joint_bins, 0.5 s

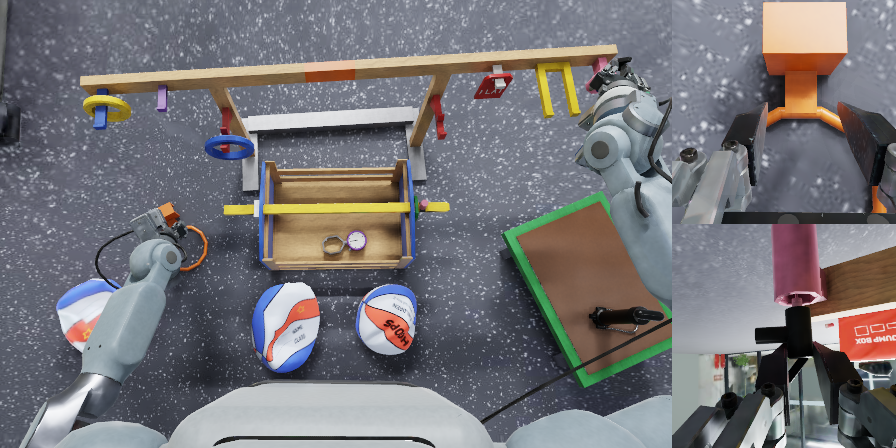R joints -29 25 -7 93 -91 20 -48, 648 -535 452, 78 -39 -48, 45 89 0, 18. L joints 68 -54 -13 -78 -70 24 -36, 430 437 40, 44 24 -86, 48 -88 0, 46. Camera 155 -8 1213, 24 1 -97, 0 -100 -1

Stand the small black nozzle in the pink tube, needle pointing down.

125 131 126 124 124 123 131 8 128 128 128 128 128 128 128 112
